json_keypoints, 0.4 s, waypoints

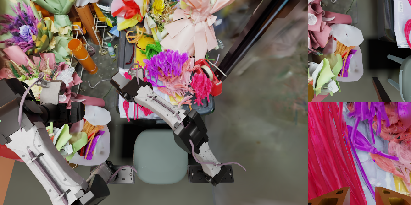R 393 75 128, 54 -27 -80, 5 -94 35, 22. L 226 348 308, 42 0 -91, 0 -100 1, 94. Camera 43 42 869, 35 -1 -94, 0 -100 1
{"right": {"points": [327.9, 107.3, 223.7, 391.9, 94.8, 120.8, 394.2, 55.7, 135.4]}, "left": {"points": [176.0, 348.8, 417.2, 226.3, 291.2, 308.6, 225.8, 405.2, 307.7]}}

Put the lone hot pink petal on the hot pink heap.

{"right": {"points": [232.1, 163.6, 208.6, 285.6, 173.8, 99.6, 295.0, 133.1, 108.7]}, "left": {"points": [173.2, 346.5, 419.3, 224.9, 288.8, 311.4, 225.7, 402.8, 311.0]}}
